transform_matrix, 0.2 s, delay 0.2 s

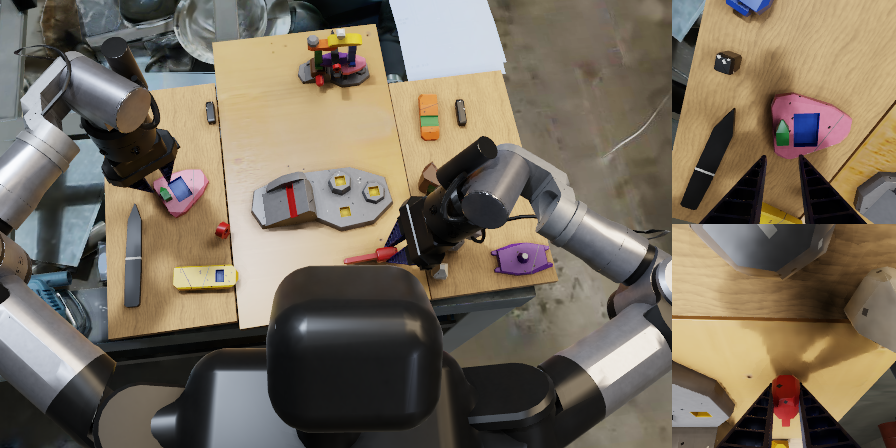R 300 -115 22, -7 40 -91, -98 -17 0, 22. L 420 289 73, -1 -1 -100, 55 -83 0, 30. Camera -9 -1 1063, 33 -2 -94, -2 -100 1
right matrix: 0.161 -0.985 -0.067 0.300 -0.899 -0.174 0.402 -0.115 -0.407 -0.004 -0.913 0.022; gripper: 0.022
left matrix: 0.832 0.555 -0.006 0.420 0.555 -0.832 -0.006 0.289 -0.009 0.002 -1.000 0.073; gripper: 0.030

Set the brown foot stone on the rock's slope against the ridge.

right matrix: 0.159 -0.985 -0.067 0.299 -0.899 -0.172 0.402 -0.114 -0.408 -0.004 -0.913 0.018; gripper: 0.012
left matrix: 0.832 0.555 -0.006 0.419 0.555 -0.832 -0.007 0.289 -0.009 0.002 -1.000 0.052; gripper: 0.032
